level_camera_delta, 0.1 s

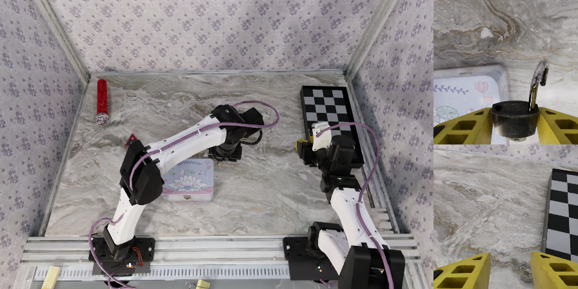R 288 808 488, -20 46 87, 97 -1 23, 30. L 9 818 440, -11 97 20, 99 13 -9, 31. Camera 952, -1 86 51, 100 1 0

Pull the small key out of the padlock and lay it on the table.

R465512489504494491501 L521508519493486484469
